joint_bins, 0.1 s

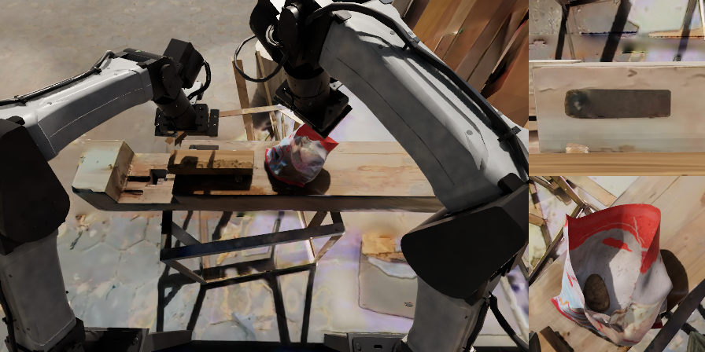R joints 33 119 127 -86 23 75, 398 -122 226, 38 -21 -90, -68 -72 -11, 69. L joints -20 126 108 -56 -6 -19, 468 151 89, 29 0 -96, 0 -100 0, 97. Camera 53 -39 585, 50 2 -86, 2 -100 -1

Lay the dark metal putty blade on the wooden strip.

128 128 128 128 128 128 178 130 146 153 111 132 129 255
